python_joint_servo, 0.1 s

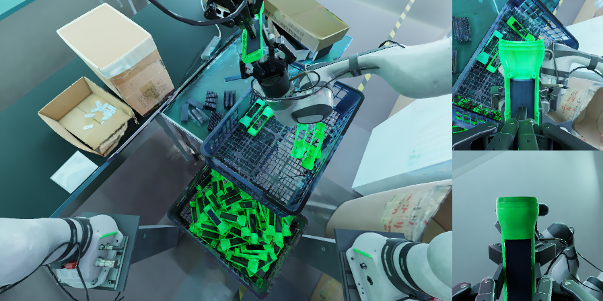R joints -22 57 56 -120 104 75 -83, 440 -35 468, 1 47 88, 0 88 -47, 40. L joints 0 4 -43 -97 -20 119 -36, 438 -29 481, 1 -48 -88, -1 -88 48, 0. Camera 74 -10 731, 37 6 -93, 6 -100 -4
right.servo_j([-0.389, 0.997, 0.972, -2.086, 1.813, 1.309, -1.440])
right.gripper.move(0.040)
left.servo_j([-0.008, 0.075, -0.753, -1.693, -0.344, 2.072, -0.637])
left.gripper.move(0.000)

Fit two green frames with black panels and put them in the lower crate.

right.servo_j([-0.388, 0.993, 0.975, -2.086, 1.812, 1.308, -1.439])
right.gripper.move(0.000)
left.servo_j([-0.015, 0.087, -0.756, -1.703, -0.339, 2.090, -0.643])
